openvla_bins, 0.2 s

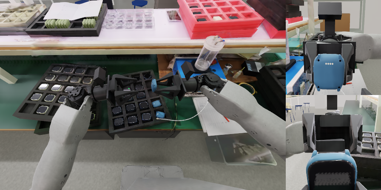R 53 -30 437, -99 7 -10, -11 -84 53, 37. L -31 -31 418, 98 -19 -10, 11 84 -53, 54. Base. Head 0 58. Camera 596, -1 -54 -84

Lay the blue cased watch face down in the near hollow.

128 124 122 128 121 132 90 132 127 127 128 128 128 154 128 128 128 128 128
